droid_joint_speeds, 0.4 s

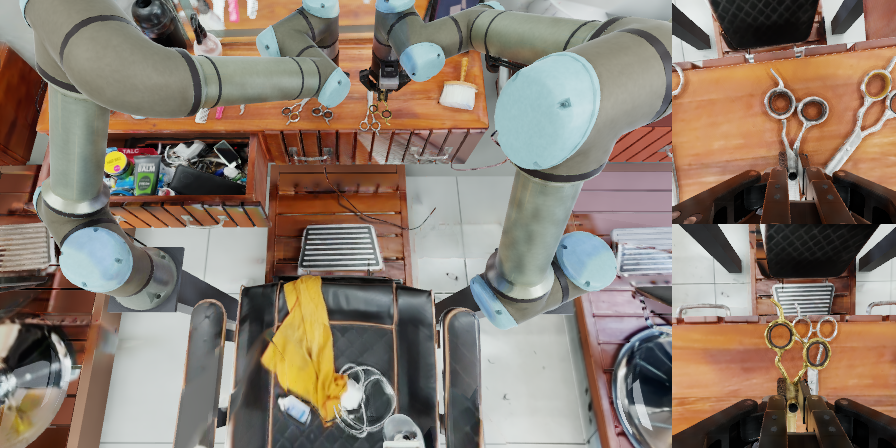R joints 113 -65 101 -126 -91 24, 492 -116 60, 0 0 -100, 0 100 0, 14. L joints 39 -53 89 -127 -91 -43, 529 37 14, -1 0 -100, 12 99 0, 13. Camera -174 -4 950, 32 1 -95, 1 -100 -1

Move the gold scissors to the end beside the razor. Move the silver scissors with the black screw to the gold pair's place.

[0.00, 0.00, 0.00, 0.00, 0.00, 0.00, 1.00, 0.00, 0.00, 0.00, 0.01, 0.00, -0.01, 0.68]
